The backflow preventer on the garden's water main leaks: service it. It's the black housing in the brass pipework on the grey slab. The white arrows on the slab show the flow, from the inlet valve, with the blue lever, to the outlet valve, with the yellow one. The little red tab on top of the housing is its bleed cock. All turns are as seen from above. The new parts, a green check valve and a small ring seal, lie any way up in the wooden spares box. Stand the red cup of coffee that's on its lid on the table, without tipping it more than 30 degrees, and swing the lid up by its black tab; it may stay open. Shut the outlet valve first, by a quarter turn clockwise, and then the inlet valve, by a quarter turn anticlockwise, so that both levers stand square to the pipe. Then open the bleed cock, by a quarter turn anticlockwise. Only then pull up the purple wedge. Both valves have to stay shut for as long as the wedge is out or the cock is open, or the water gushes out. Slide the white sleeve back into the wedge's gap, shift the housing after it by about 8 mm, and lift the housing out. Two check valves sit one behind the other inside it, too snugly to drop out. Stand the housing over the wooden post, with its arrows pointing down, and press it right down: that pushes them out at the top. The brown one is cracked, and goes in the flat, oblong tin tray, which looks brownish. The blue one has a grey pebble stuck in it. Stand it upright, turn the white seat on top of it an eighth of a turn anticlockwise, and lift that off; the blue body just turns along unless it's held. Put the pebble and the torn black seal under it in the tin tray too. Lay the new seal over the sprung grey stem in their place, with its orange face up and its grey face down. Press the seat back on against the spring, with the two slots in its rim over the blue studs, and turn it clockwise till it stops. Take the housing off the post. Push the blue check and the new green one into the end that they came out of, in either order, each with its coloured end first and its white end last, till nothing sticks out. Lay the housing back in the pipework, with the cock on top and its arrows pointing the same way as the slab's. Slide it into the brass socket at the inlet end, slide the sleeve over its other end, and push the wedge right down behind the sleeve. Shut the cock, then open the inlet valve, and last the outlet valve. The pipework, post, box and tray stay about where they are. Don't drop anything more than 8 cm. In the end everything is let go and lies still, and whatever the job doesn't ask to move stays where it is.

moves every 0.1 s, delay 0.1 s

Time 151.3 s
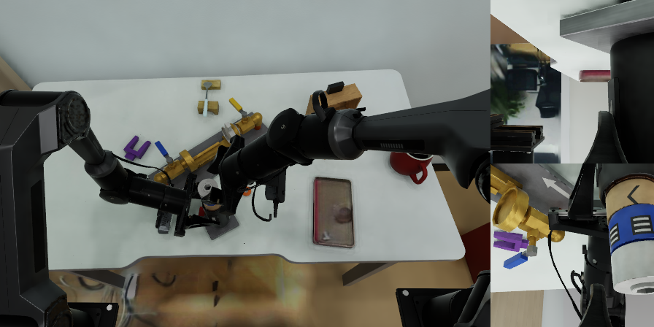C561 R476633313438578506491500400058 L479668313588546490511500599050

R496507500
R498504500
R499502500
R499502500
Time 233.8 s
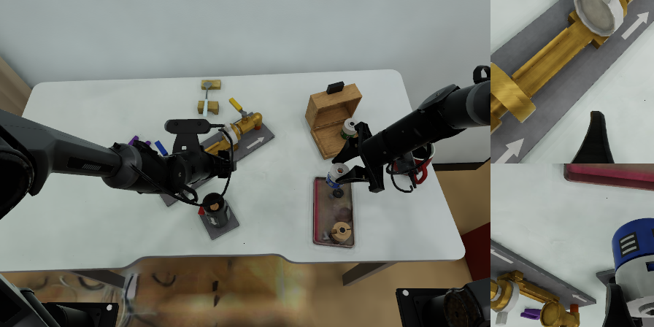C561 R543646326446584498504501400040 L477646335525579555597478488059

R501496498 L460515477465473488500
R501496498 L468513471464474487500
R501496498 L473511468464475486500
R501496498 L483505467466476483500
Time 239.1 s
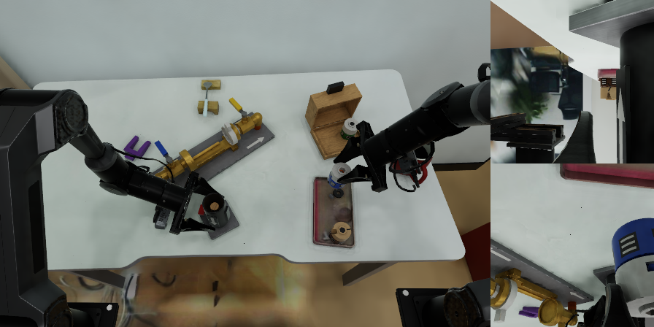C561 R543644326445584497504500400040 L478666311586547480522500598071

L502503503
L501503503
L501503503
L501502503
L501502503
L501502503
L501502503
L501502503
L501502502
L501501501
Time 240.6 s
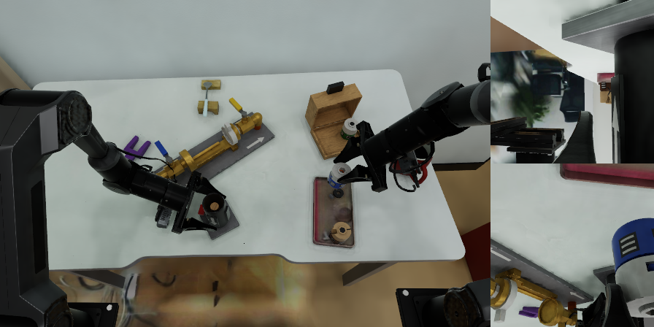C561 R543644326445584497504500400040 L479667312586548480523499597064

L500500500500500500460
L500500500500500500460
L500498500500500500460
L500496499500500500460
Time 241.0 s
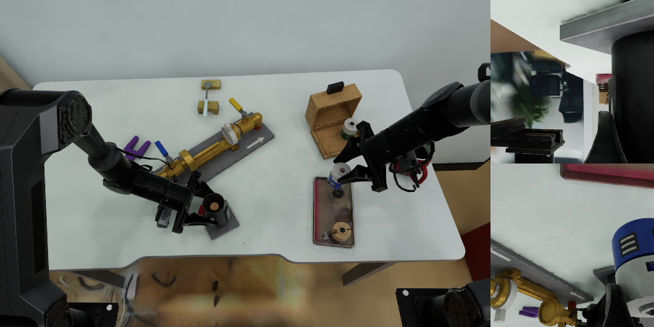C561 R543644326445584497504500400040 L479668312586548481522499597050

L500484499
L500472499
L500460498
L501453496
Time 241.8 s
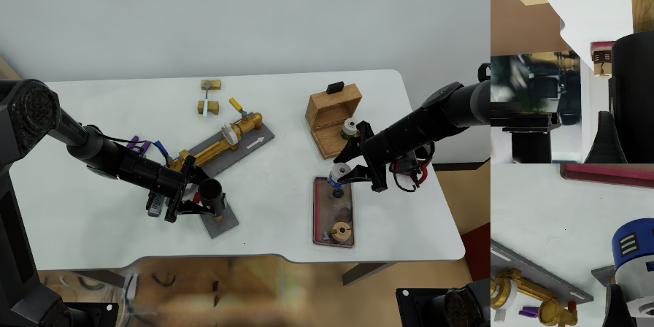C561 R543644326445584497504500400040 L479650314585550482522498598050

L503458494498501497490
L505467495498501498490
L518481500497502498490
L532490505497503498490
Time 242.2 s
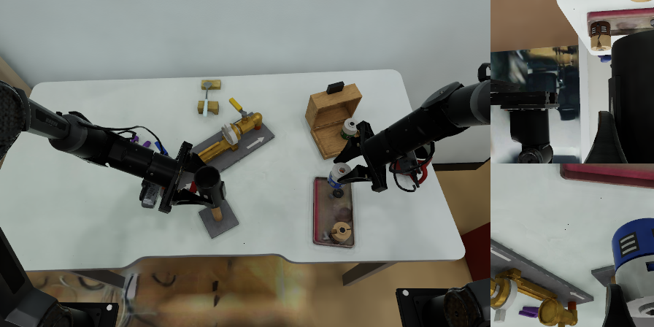C561 R543644326445584497504500400040 L480639314585550483521498598050

L545494513499503497490
L552497519499502497490
L555498522
L556499523499500498490
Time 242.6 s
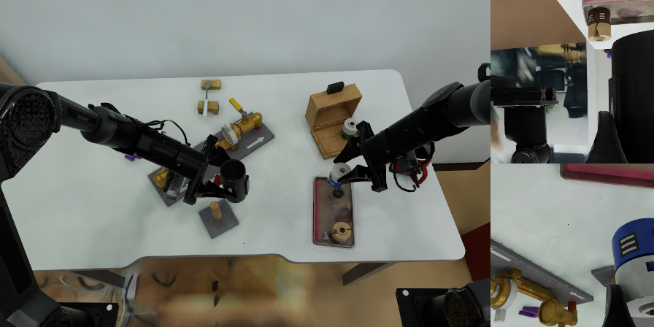C561 R543644326445584497504500400040 L493639318584549478526498597050

L556498523499500498490
L555498523
L554499523499501498490
L553499522
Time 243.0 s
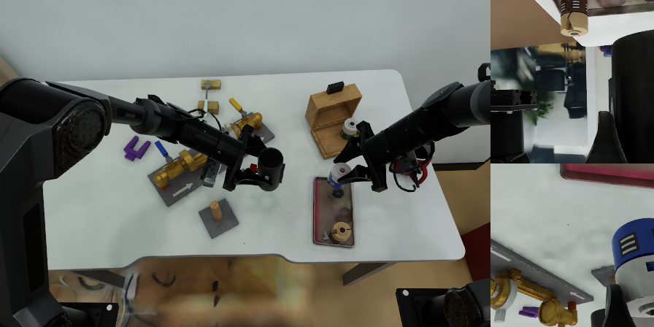C561 R543644326445584497504500400040 L511641325584549477527498596050

L541512517
L528524512
L514539507
L507546506
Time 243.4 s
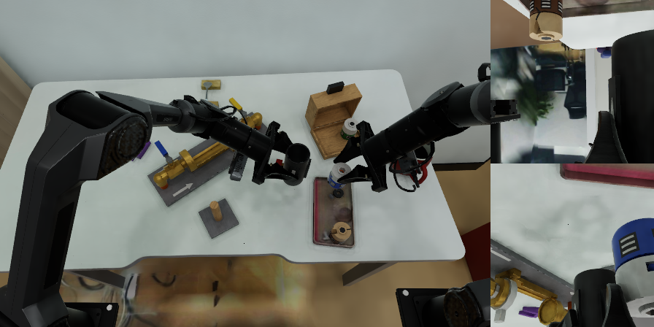C561 R543644326445584497504500400040 L524648330584548476528499596050

L504541505
L503533504
L503523505502500497490
L504516506502500497490
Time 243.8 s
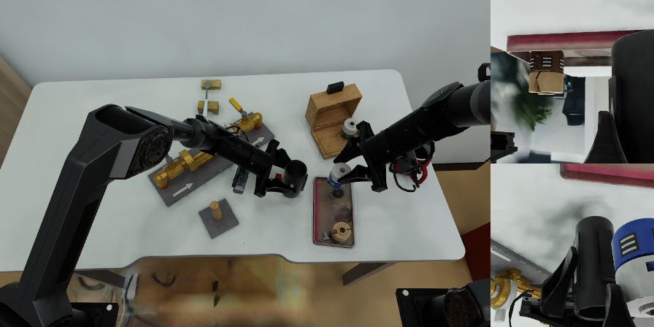C561 R543644326445584497504500400040 L524664329583549475528501596050

R493494505501501500490 L504510506502500497490
R485487510501502500490 L503505505
R479482514500503500490 L502499505
R475480514500502501490 L502495505
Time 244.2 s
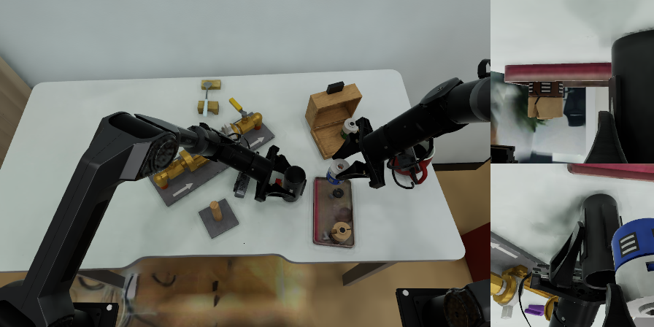C561 R541642328445584499502500400040 L524670330584549475528500596050

R482486508 L502495504
R490493503 L502495504
R496498500 L501495504
R497500499 L501495504
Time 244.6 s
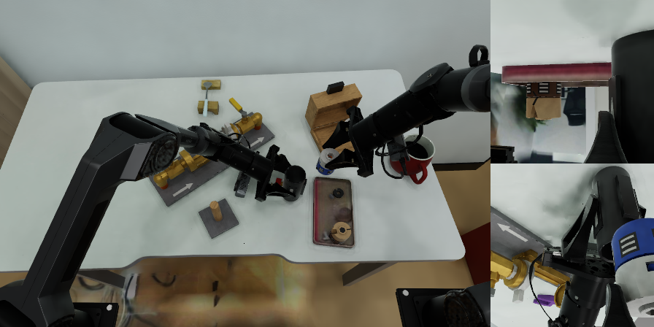C561 R537638331445583500500500400040 L525670330584549476528500596050

R497500499 L501495503
R498500499 L501495504
L501495503
L501495503
R498500499 L501495504
R498500499 L501495503
L501495503
L501495503
L501495503
L501495503
L501495503
L501495503
L501496502
L500496502
L500496502
L500496502
L500496502
L500497501
L500496501
L500496501
L501497501
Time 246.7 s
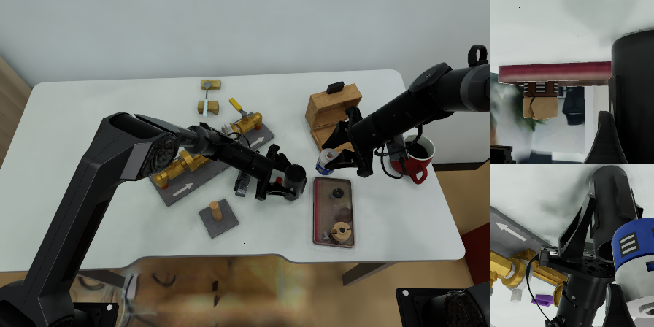C561 R536638331445583500500500400040 L525670331584548476528499596050

L501497501
L501496501
L500497500
L500497500
L500499500
L500500500
R494501500 L500501500
R488502500 L500502500
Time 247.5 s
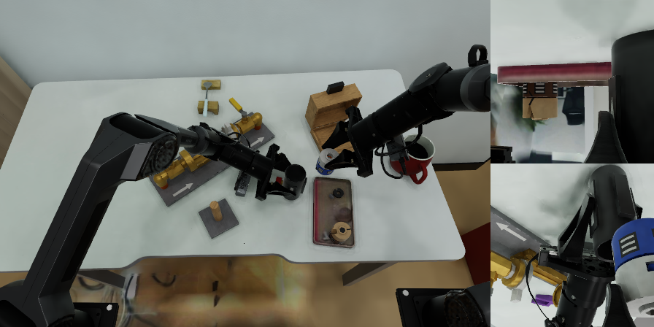C561 R536638331445583500501500400040 L525670331584548476528499596050

R475504501
R465505504
R464509505
R467512505500504500490
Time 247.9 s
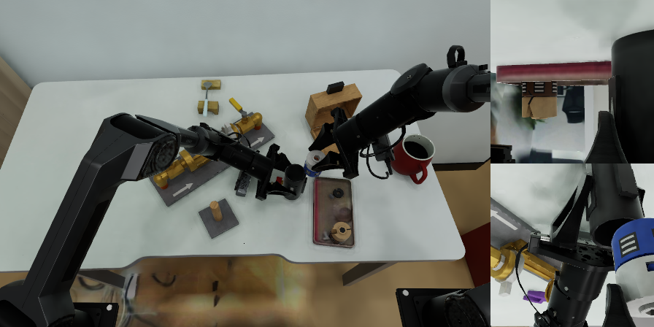C561 R528638330445584498504500400040 L525670331585547476528499596050

R480513505500504500490
R490512505500503500490
R497508505
R500505505
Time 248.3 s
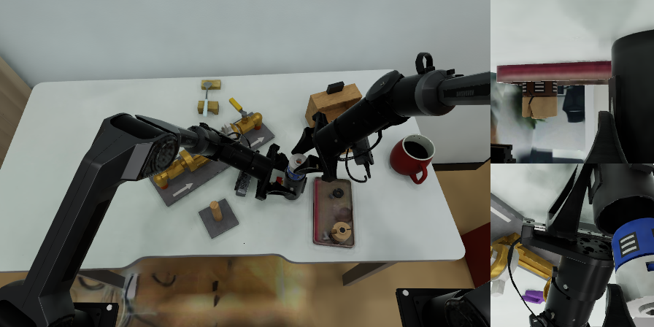C561 R521642330445584498503500400040 L525670331585547476528499596050

R500504504
R501503504
R501503504
R501503504
R501503504
R501503504
R501504503
R501504503
R501503503
R501502502
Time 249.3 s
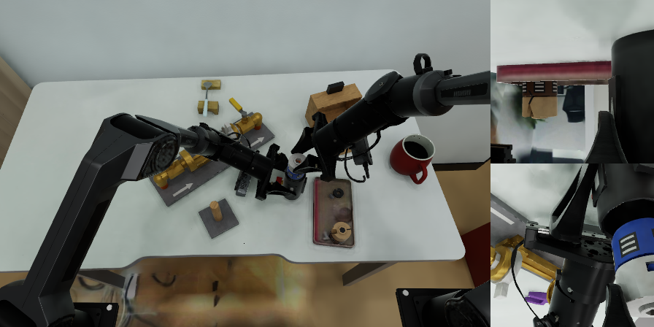C561 R521642331445583499502500400040 L525670331585547476528499596050

R501502502
R501502502
R501502502
R501502502
R500502502
R500501501
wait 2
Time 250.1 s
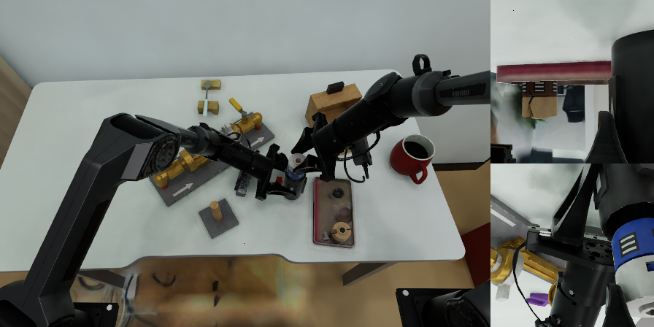C561 R521643331445584499501500400040 L525670331585547476528499596050

hold
R500502500
R500504500
R501508500
R501512500
R502515499499503499490
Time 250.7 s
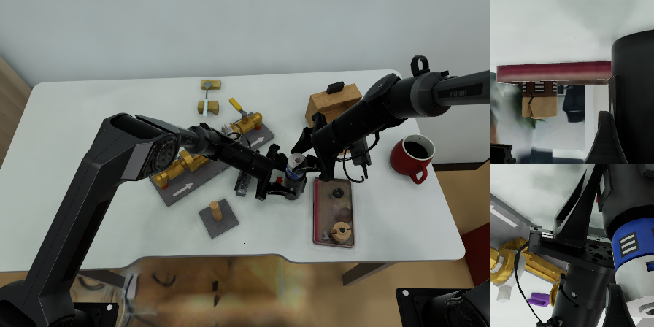C561 R521644332445583500501501400040 L525670331585547476528499596050

R502517499499505499490
R502519498499508499490
R502521499500510500490
R503520499499510500490
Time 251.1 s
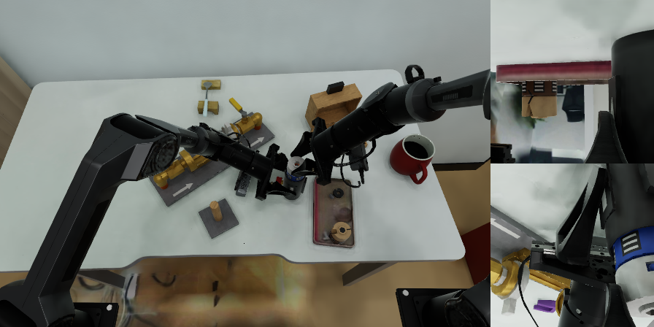C561 R521648332445583503495500400040 L525670331585547476528499596050

R502517498499508499490
R502511499500505499490
R503508499500503499490
R503506498
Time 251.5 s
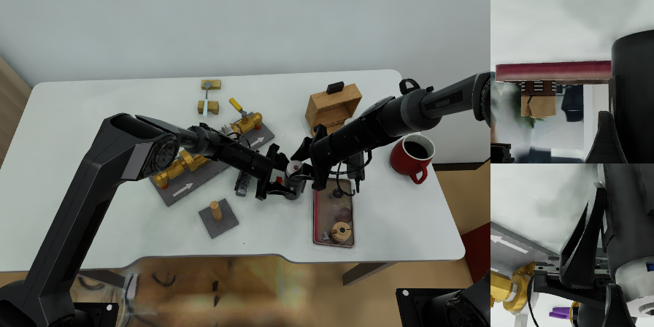C561 R521652332444583507488500401040 L525670331585547476527499596050

R503505498
R503505498
R503505498
R503505498
R503505498
R502504498
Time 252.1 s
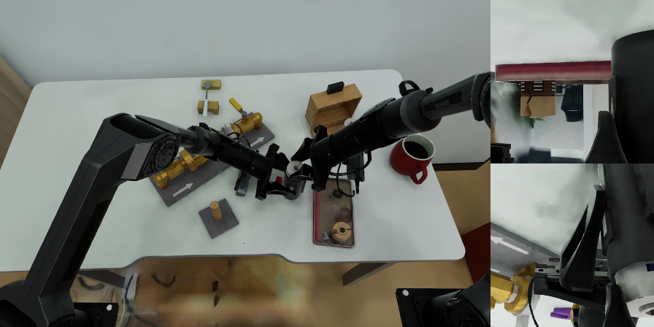C561 R521652332445583508487500401040 L525670331585547476527499596050

R503504498
R503504498
R503504498
R503504498
R502504498
R502503498
R502502498
R502502498
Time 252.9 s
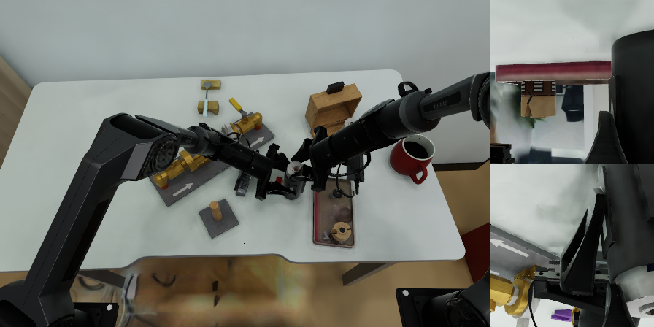C561 R521653332445583508486500401040 L525670331585547476527499596050

R501502498
R501502498
R501502498
R501502498
R501502498
R501501498
R501501498
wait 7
R500500499500500500520
R500500499500500500520
R501497499500500500517
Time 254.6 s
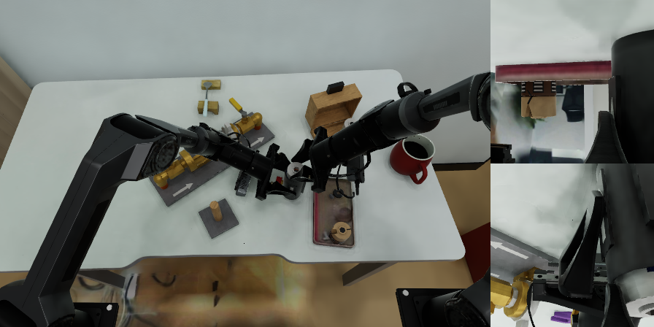C561 R521653332446584508486500401048 L525670331585547476527499596050

R502492501
R505478501
R509464502501498500500
R516467508505489498500
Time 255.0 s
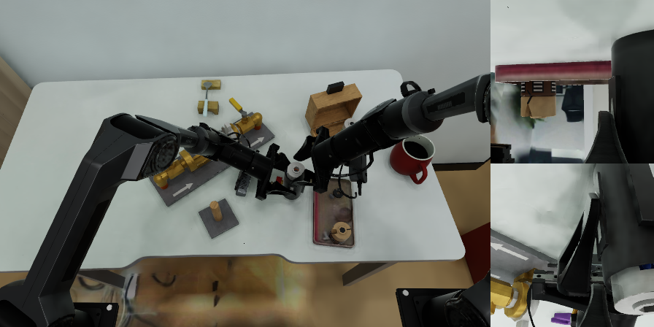C561 R523651331447584508486500401058 L525670331585547476527499596050

R521475514508479495500
R526489523513468491500
R528497528516461488500
R530505530517457487500
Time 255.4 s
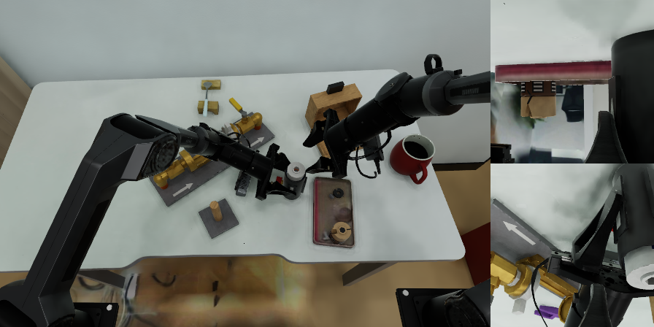C561 R529645336451587504508509401058 L525670331585547476527499596050

R532508530517455486500
R532508530517455486500
R533508530517455485500
R533508531517455485500
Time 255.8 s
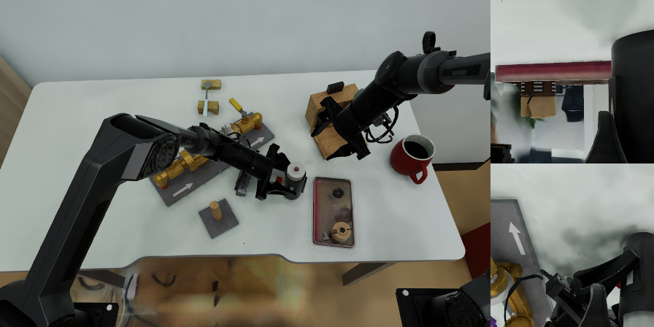C561 R538649345463593500554522419058 L525670331585547476527499596050

R533508532517455485500
R534507533517455485500
R534507534517455485500
R535507535518455485500
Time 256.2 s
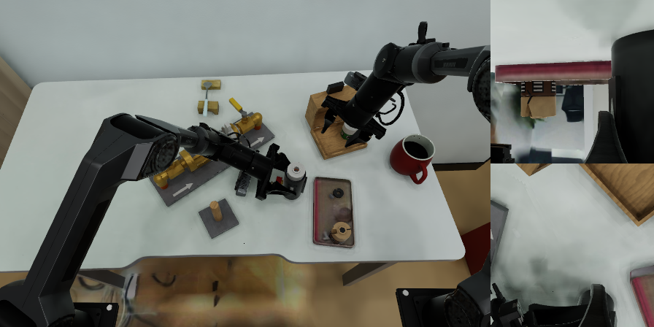C561 R548653354477597502589522459058 L525670331585547476527499596050

R534506536519456485500
R534505538519456485500
R534505539519456485500
R529503534516464487500
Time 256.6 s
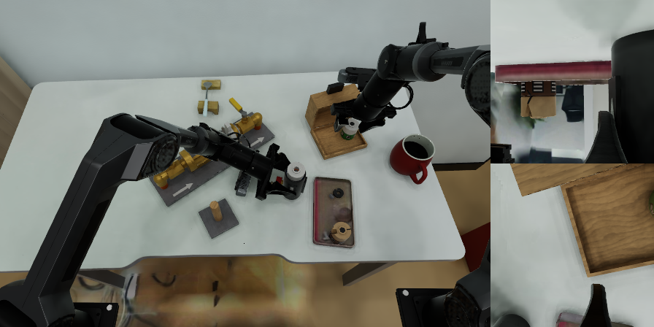C561 R558657362487599511599512509058 L525670331585547476527499596050

R523501528514471490500
R514497520509483494500
R508495514506491496500
R505494510504497498500
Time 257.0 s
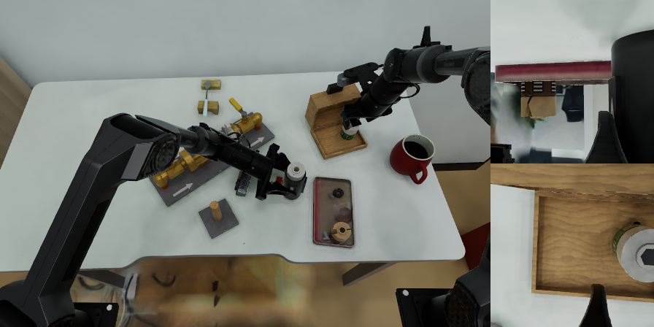C561 R564660368491598519592501538058 L525670331585547476527499596050

R504494509503499499500
R503494508
R503494508
R503494508
R503494508
R503494507
R503494507
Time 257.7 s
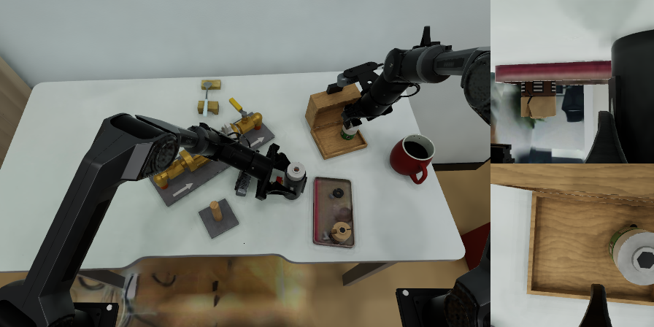C561 R565660369491598520592500540058 L525670331585547476527499596050

R503494506
R503495505
R503495505
R503495505
R502495505
R502495505
R502496504
R502496504
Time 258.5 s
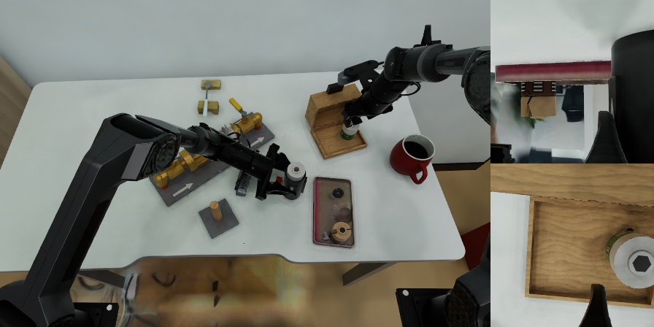C561 R565659370491597521592500540058 L525670331585547476527499596050

R502496504
R502496503
R502497503
R502497503
R501497503
R501497502
R501497502
R501497502
R501497502
R501500503
R501504504
R501512506
R500519507
R500523507
R499524507
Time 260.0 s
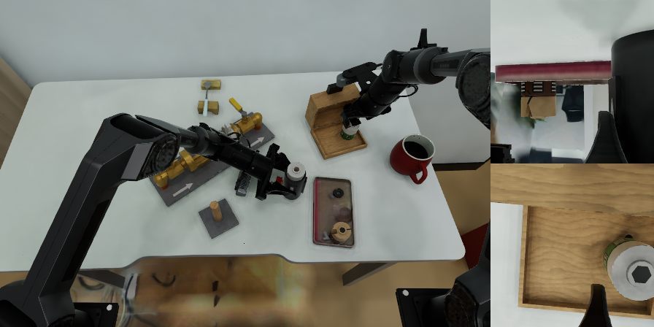C561 R565663371492597521592499540058 L525670331585547476527499596050

R499519507
R499514506
R499507505
R498503503
